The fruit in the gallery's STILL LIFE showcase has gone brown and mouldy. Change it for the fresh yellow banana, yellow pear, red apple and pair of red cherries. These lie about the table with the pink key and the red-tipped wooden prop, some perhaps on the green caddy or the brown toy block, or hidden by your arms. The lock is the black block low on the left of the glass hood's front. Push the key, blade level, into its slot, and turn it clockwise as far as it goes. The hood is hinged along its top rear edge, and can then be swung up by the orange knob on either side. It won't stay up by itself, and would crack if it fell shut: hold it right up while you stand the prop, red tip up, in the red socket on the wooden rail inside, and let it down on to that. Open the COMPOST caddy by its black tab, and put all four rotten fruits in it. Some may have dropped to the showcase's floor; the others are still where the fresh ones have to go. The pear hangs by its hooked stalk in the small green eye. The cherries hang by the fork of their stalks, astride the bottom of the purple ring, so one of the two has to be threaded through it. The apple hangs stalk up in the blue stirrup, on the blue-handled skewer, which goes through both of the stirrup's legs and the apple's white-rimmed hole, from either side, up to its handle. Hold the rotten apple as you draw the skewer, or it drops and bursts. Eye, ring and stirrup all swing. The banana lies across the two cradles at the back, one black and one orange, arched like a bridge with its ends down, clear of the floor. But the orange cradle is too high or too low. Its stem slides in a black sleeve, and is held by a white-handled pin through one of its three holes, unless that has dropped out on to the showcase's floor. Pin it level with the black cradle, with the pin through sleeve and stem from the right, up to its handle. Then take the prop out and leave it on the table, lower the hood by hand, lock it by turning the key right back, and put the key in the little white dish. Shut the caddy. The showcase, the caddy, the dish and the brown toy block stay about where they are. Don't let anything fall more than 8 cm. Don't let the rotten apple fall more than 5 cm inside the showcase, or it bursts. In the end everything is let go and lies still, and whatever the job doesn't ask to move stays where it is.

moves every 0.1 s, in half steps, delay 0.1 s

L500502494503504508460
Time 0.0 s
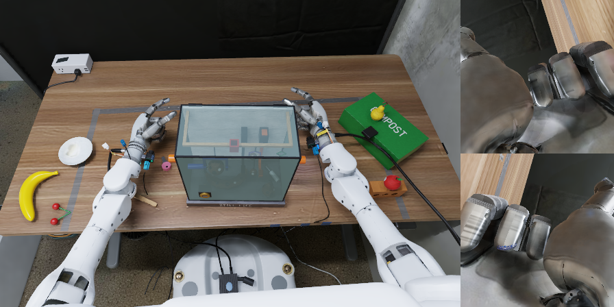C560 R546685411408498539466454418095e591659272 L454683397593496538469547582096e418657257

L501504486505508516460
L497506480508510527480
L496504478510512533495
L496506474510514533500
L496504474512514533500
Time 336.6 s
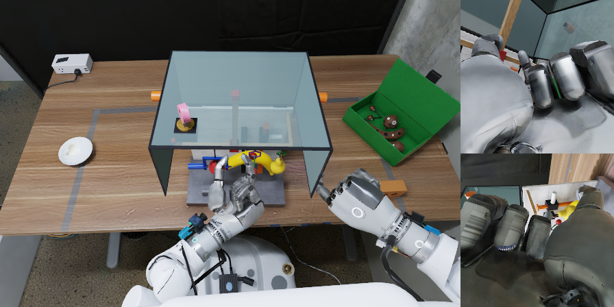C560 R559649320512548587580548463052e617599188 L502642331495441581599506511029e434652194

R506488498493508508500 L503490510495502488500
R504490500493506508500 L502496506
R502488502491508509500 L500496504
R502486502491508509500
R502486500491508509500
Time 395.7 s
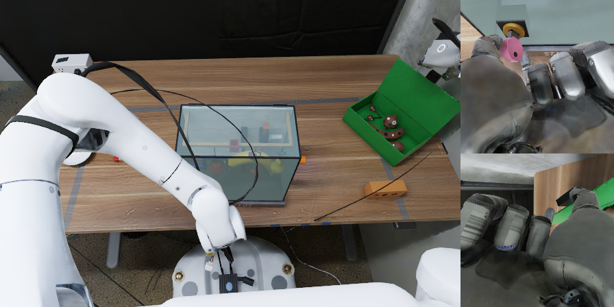C560 R649651409564565542556500417034e625604289 L481697325471530591557582491029e434586316

L500494502488494473490
L500494502492496471490
L498496502494496472490
L498496502496496470490
L498496500498496470490
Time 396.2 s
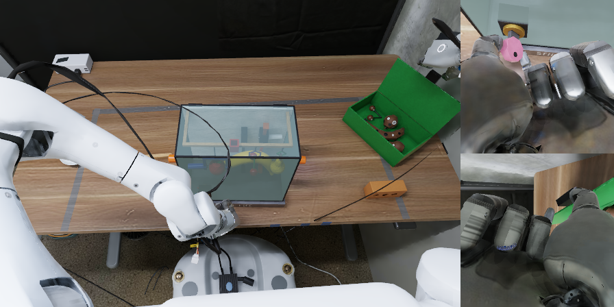C560 R649651409564565542556500417034e625604289 L481697325479542588574565486029e416583308

L498496500500496470490
L498496500498496470490
L498496500498496468490
L498496500498496468490e426520419
L498496500498496470490
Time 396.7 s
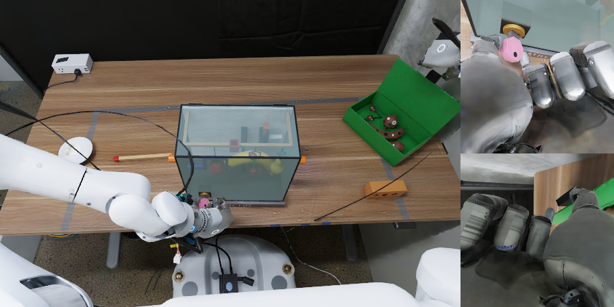C560 R649651409564565542556500417034e625604289 L481697325491547588589544486029e398585292

L498498500498496470490
L498498500498496470490
L498498500498496470490
L498498500498496470490
L496498500498496472490
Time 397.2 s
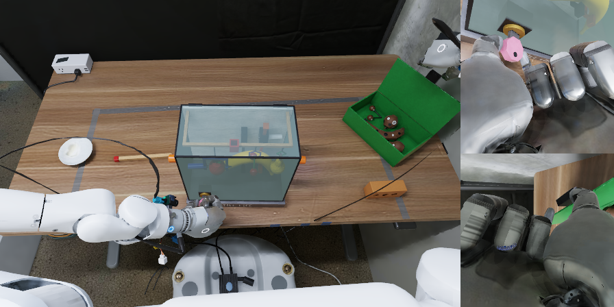C560 R649651409564565542556500417034e625604289 L481697325503548588597519486029e387590275

L496498500500496476490
L498500500499496482490
L500500500499498484490
L500500500499500484490
L498500500499498482490
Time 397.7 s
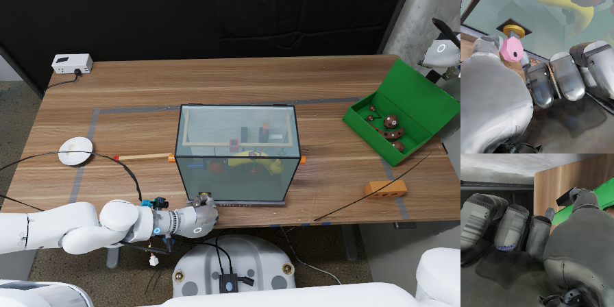C560 R649651409564565542556500417034e625604289 L481697325510547587599504487029e384593267

L498500500499498482490
L500502498499498484490
L500502498499498484490
L500502498499498484490
L500502498499498484490
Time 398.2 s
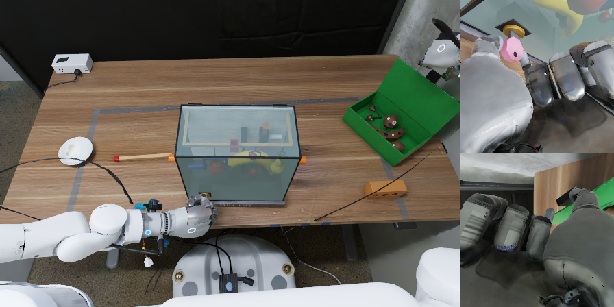C560 R649651409564565542556500417034e625604289 L481697325517545588599489487029e383596264

L500502498497500482490
L500502498497500482490
L500504498499498484490
L500504498499498484490e507514521
L500502498499498490490e505508516
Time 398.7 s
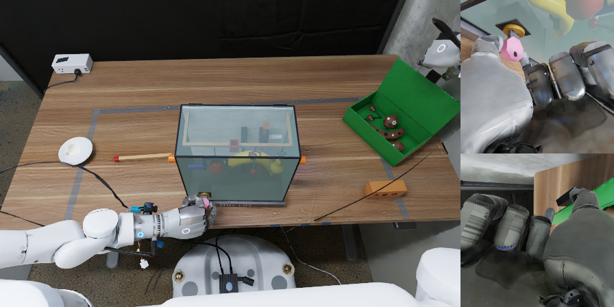C560 R649651409564565542556500417034e625604289 L481697324523543587596475487029e384600265

hold
hold
hold
L502500500498500504490
L502500498497500510490
L501498492499500512490
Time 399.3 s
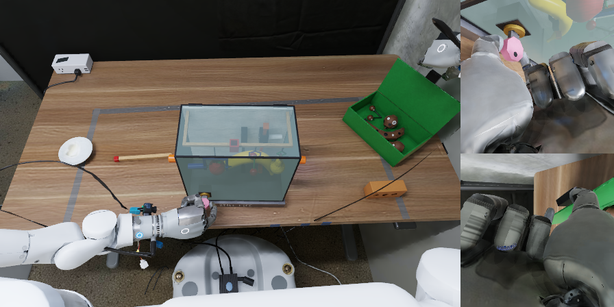C560 R649651409564565542556500417034e625604289 L481697324523543587596474487029e384600266

L501498486501502510490
L500498478500500506490
L500498474
L500498472500500504490
L500498474
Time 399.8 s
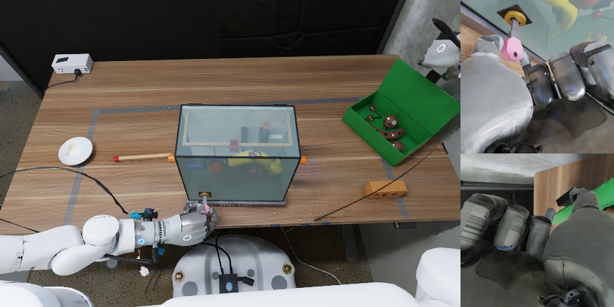C560 R649651409564565542556500417034e625604289 L481697319521545587597480487029e383598262

L490502475502498500490
L476510474502494498490
L453524485498488496490
L438534498496484494490
L431538505498484496490
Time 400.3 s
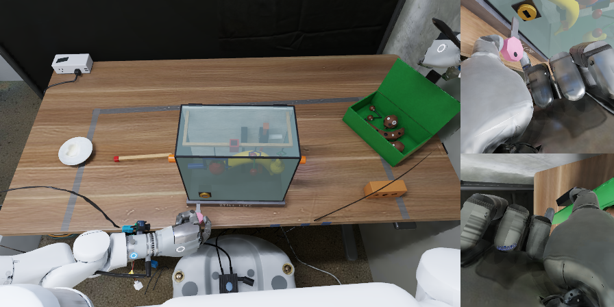C560 R649651409564565542556500417034e625604289 L473700315516543589597477494029e382599255

L437536512496486498490
L438530524492484499490
L441522534494484500490e499504492
L466510522498492500490
L470510524494490502490
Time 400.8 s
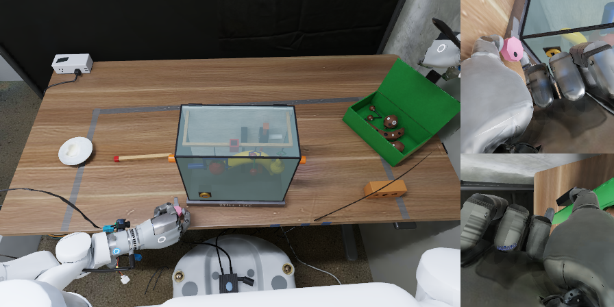C560 R649651409564564542556500417034e625604289 L459705322506545589597475507029e382601254

L465510538492484503490
L460502561494482504490
L477498542496490502490
L483498543498490502490
L480500555494482502490
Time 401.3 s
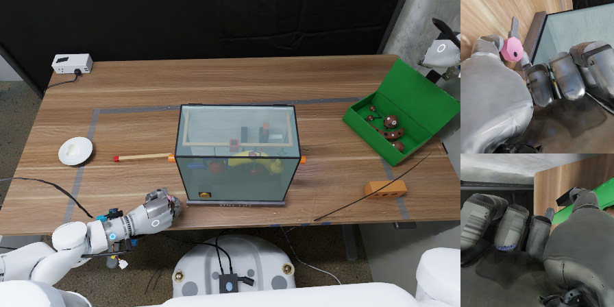C560 R649651409564564542556500417034e625604289 L451707331493551586595477521029e382601255

L477498569494480504490
L493498542496490502490
L497496544498488500490
L490500557496480500490
L492500564498478500490e512500553
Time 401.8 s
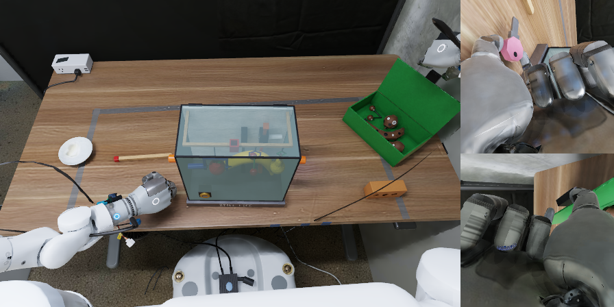C560 R649651409564564542556500417034e625604289 L444707348476554580589479540029e383600262

L494500558498478498490e512500551
L492496560496478498490
L494492556498482498490
L485492547494480498490
L471494546492476497490
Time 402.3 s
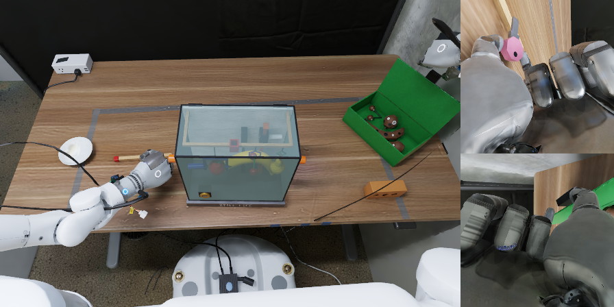C560 R649651409564564542556500417034e625604289 L438706362460558571577479560029e385600270

L475488544494480498490
L467488540494482496490
L453494535492478493490
L450492533494480496490
L446490522492482493490
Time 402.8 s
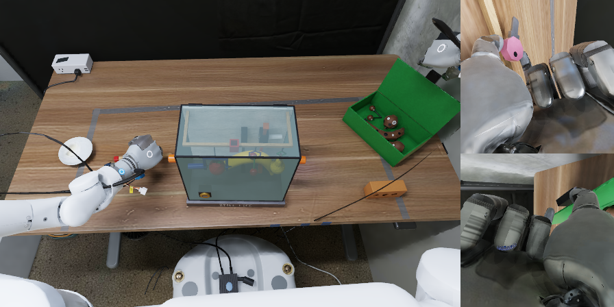C560 R649651409564564542556500417034e625604289 L429705371450563559564480574029e386599272

L437490516491482491490
L427484517492480493490
L453486515498488496490
L455484511496490496490
L444486504493486491490e495478490
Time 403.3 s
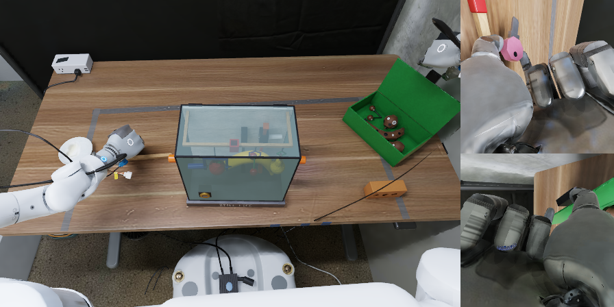C560 R649651409564564542556500417034e625604289 L414704374447571546550483585029e384596269

L425478511493482491490e495476488
L455476517498490496490
L455472517498492496490
L444482504493488491490
L423478507495484492490
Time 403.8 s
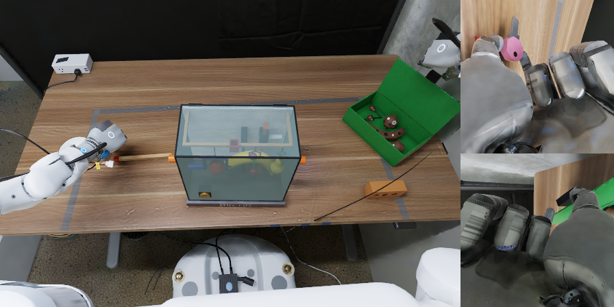C560 R649651409564564542556500417034e625604289 L399702374446577534538486592029e383593267

L453480511498490494490
L454486505496490494490
L444490500493488491490e500484504
L426486503493484491490e501482508
L455482511496492496490
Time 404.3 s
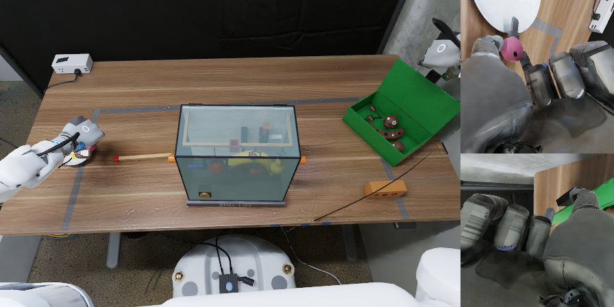C560 R649651409564564542556500417034e625604289 L383701373449583522524490596029e383591266

L459482515498492496490
L454496501495490492490
L448500498494490494490
L472516498496494498490
L494530500
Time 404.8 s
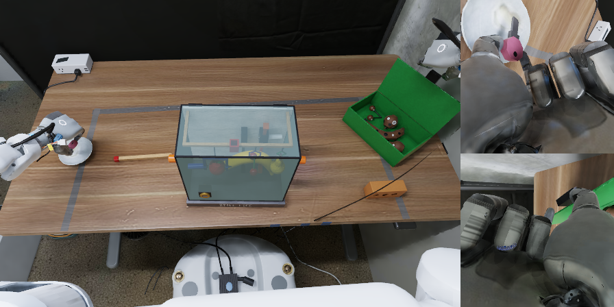C560 R649651409564564542556500417034e625604289 L371699375450585516515491598029e384590268

L506534496e510502531
L506524494e508496525
L508512503
L511502515
L510512505
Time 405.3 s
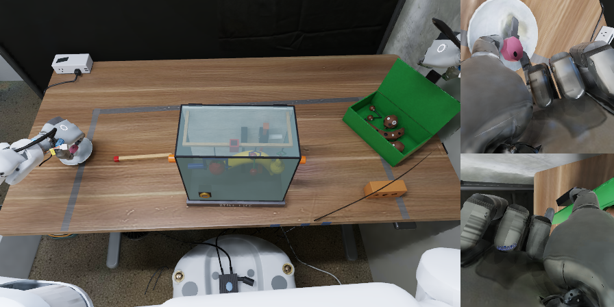C560 R649651409564564542556500417034e625604289 L371704375450585516515491598029e385591272

L508520497
L508518499
L508518499
L508514499
L508508499
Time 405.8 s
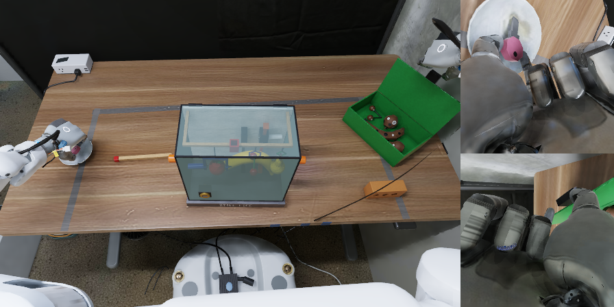C560 R649651409564564542556500417034e625604289 L371708375450585515515491598029e386592274

L508502499
L508500501
L508500501e503494508
L508500501
L506498502
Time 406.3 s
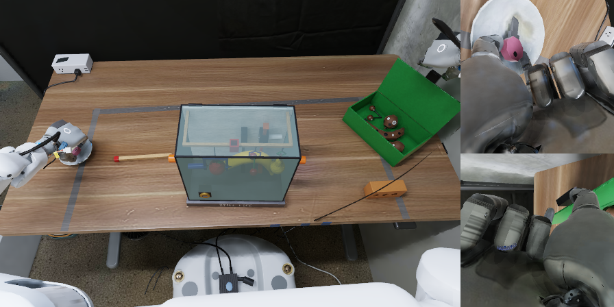C560 R649651409564564542556500417034e625604289 L371708375450585515516491598029e386592275

hold
hold
hold
hold
hold
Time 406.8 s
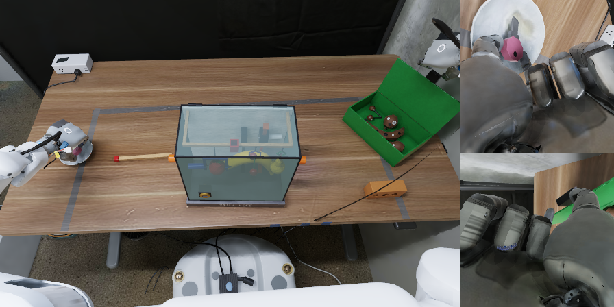C560 R649651409564564542556500417034e625604289 L371708375451586515516492598029e386592275

hold
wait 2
L500500500498500498516
L500500500498500498516
L498498502500500500514
hold
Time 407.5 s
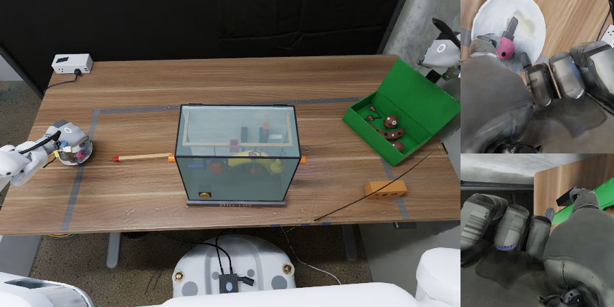C560 R649651409564564542556500417034e625604289 L371708375451586515516492598039e387592276

hold
hold
hold
hold
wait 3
R500514496500500500521 L504484498
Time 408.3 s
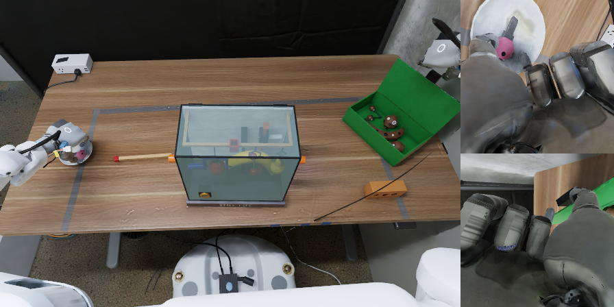C560 R649651409564564542556500417034e625605288 L372708375451586515516492598040e386591275

R499528492500498500521 L508468497
R507534492498498500510 L510448499
R514528499 L510438501
R518520505 L510426505
R511514509 L508428505
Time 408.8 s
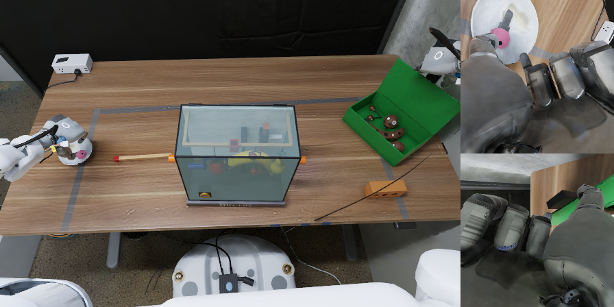C560 R650657409563565543557499418054e625606288 L374699373451586514517494598040e384587270

R509510509 L508434507
R506504506 L504458506
L504466504
L502472498
L504472498
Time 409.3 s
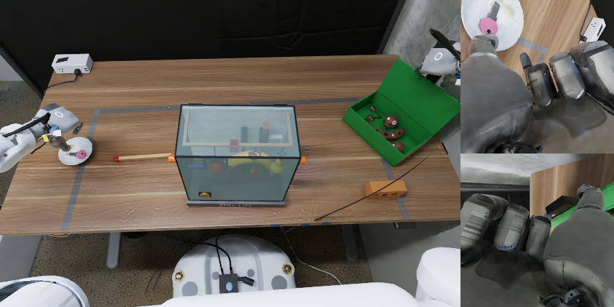C560 R652658410563565543557499418054e624606290 L375688373451586515516493598040e382584263

L504474500
L504480500
L502484500
L502486498
L502486498
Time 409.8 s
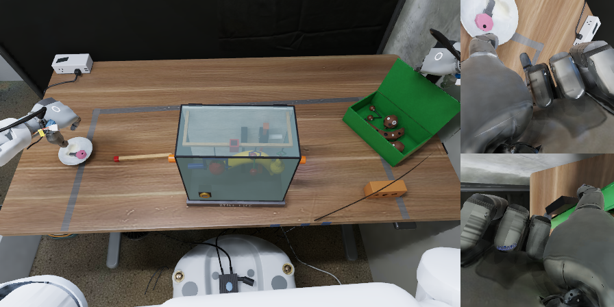C560 R652659410563565543557499418054e624606290 L376682374451586515516492598040e382583259

L502486498
L502492498
hold
L500504498
L500504498
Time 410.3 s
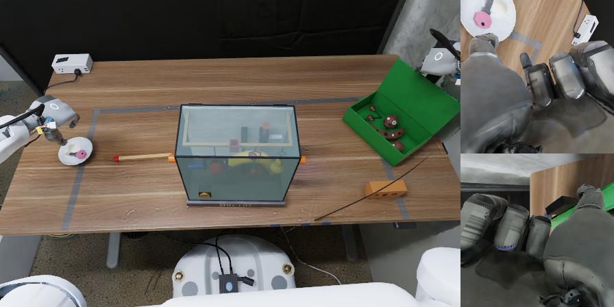C560 R652659410563565543557499418054e624606290 L377680374451586515516492598040e382583258

L500504498
L500504498
L500504498
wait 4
R500500500500500500460
R500500500500500500460
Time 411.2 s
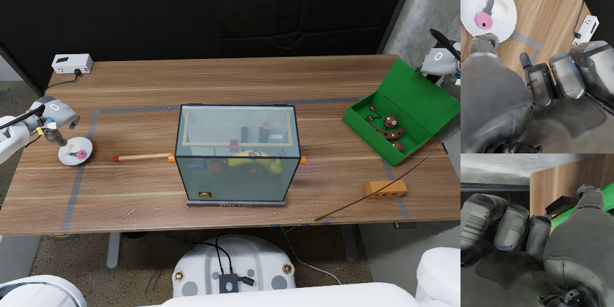C560 R651659411563565543557500418032e624606290 L377681373451586515516492598040e382583258

R502500498500500498472
R502498498500500498472
R502498498500500500472
hold
hold
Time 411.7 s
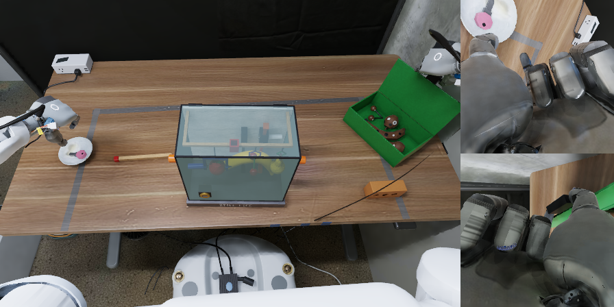C560 R651659410563565543557499418032e624606289 L377681373451586515516492598040e382583258

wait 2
R492500493
R483500487
R467502478
R458504473
R446512466
R439518462
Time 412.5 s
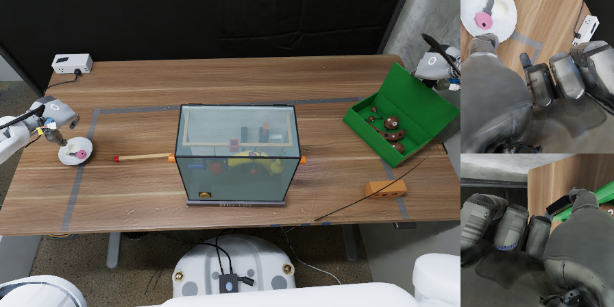C560 R644659405564564542556499417032e627609282 L377681373451586515516492598040e382583258

R458518473
R460526473e502534472
R448532466e500546466
R456530473
R456540473
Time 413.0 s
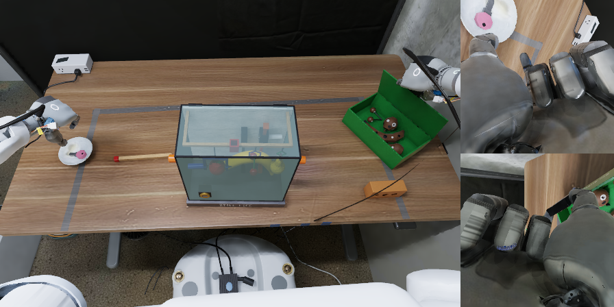C560 R636662399564563543556499417032e629614273 L377681373451586515516492598040e382583258

R448548468
R458544473
R456552469e494540477
R452558465e490546471
R462550471
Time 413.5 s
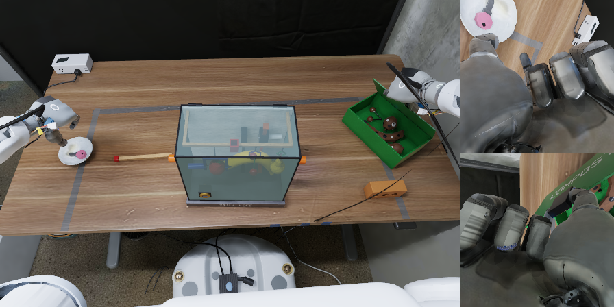C560 R626669393564563544556500417032e629621267 L377681373451586515516492598040e382583258

R466554474
R462558471
R470548476
R470552476
R470556476
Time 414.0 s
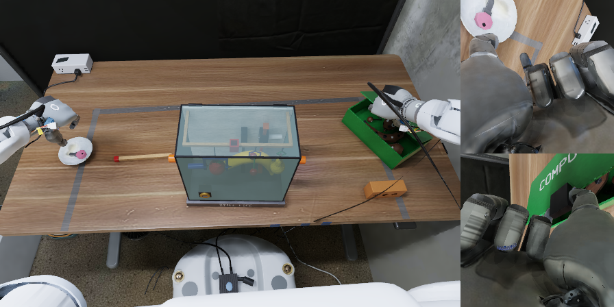C560 R619678388564563544557500418032e627627262 L377681373451586515516492598040e382583258

R471552478
R475546480
R477544484
R479536486
R481536487
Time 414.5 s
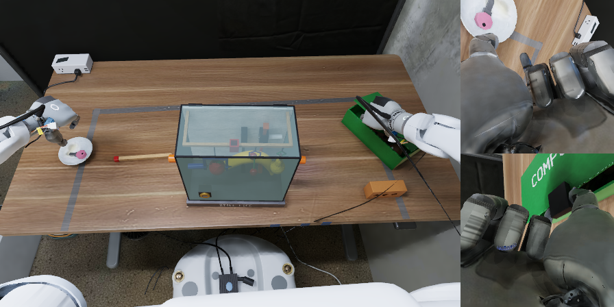C560 R616687386564563543556500417032e626631259 L377681373451586515516492598040e382583258

R481534487
R481534487
R483526489
R485524491
R485526491
